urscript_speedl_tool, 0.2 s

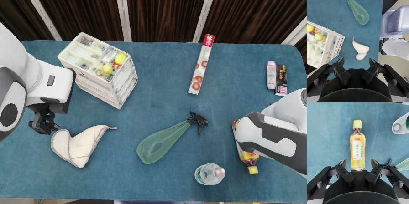R 361 758 170, 0 100 1, -100 0 -10, 85. L -245 530 177, -1 100 0, -9 0 -100, 85. Camera 855, 0 93 36, 100 -1 0

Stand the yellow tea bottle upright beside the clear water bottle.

speedl(in_tool([0.071, 0.002, 0.134, 0.00, 0.00, 0.00]), a=5) # right
rq_move(0) # right
speedl(in_tool([0.000, 0.000, 0.000, 0.00, 0.00, 0.00]), a=5) # left
rq_move(0) # left
